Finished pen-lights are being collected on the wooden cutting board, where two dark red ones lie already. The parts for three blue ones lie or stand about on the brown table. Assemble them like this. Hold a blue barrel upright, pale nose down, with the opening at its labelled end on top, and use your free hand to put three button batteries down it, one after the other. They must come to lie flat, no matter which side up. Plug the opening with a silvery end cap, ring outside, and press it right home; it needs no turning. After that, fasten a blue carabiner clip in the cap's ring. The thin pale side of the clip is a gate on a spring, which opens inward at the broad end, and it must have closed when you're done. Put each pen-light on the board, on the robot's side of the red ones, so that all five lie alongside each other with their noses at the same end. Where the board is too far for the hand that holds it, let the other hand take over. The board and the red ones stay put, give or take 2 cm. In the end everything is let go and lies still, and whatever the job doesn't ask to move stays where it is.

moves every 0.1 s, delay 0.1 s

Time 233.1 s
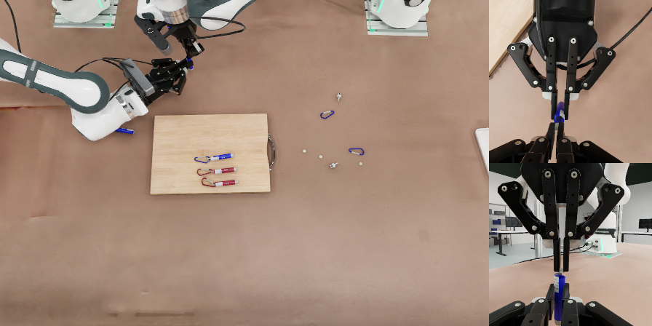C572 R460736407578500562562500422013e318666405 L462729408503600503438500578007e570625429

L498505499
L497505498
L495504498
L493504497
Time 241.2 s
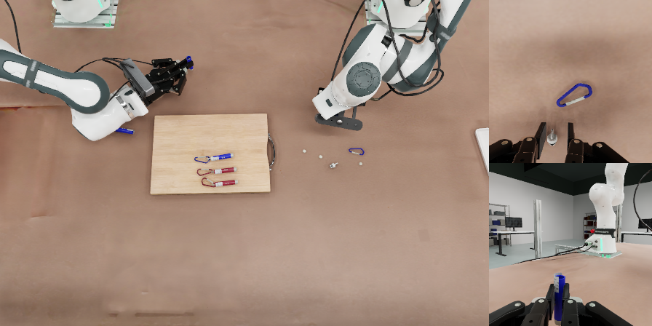C572 R460736407578500562562500422013e318666405 L568755384507594533403500523028e610603425

L508506504
L508506504
L508506504
L507505504
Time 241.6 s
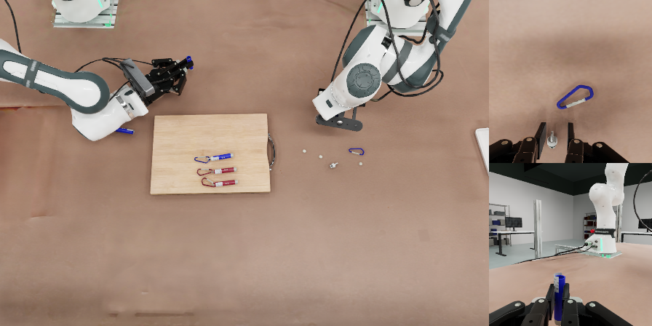C572 R460736407578500562562500422013e318666405 L569756384507594533402499522028e610603424

L506503504
L506502503
L506502503
L506501503
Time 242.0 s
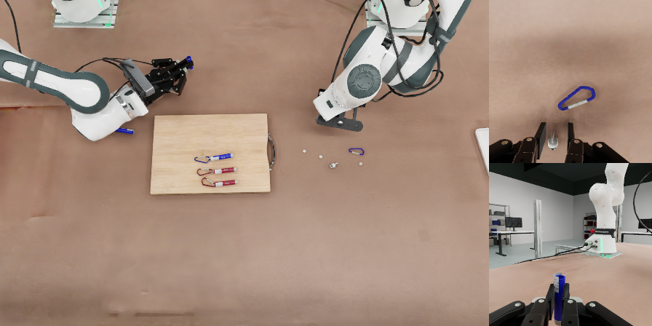C572 R460736407578500562562500422013e318666405 L569757384507594534402499522028e610604424

L505500503
L503499501
L502498500
L501497500
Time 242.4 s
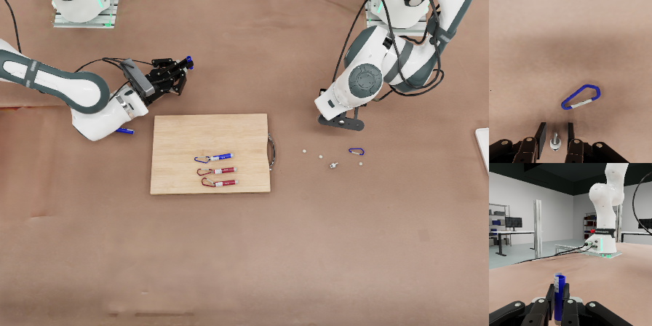C572 R460736407578500562562500422013e318666405 L570757385507594534402500521028e610604424

L501497500
L501498501
L502499502
L502499502500500500472
L502499502500500500472
L502499503500500500474
L501496503500500500491
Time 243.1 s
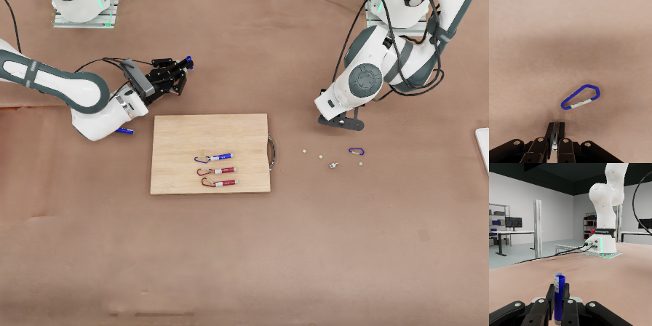C572 R460736407578500562562500422013e318666405 L570757385507594533402500521006e610603424

L501496503
L501496503
L501496503
L501496503
L501496503
L501496503
L500496502
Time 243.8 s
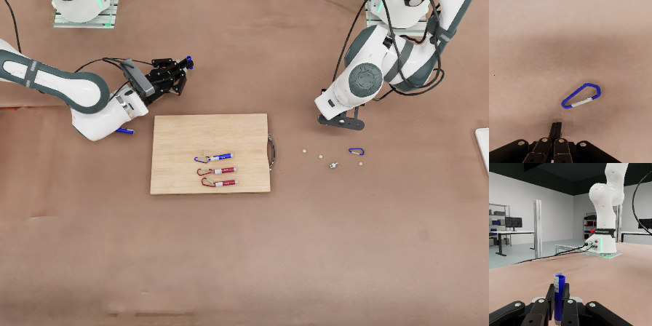C572 R460736407578500562562500422013e318666405 L570757385507594534402500521002e610603424

L499484500
L498471500
L492463501497496501499
L486458503494492502499
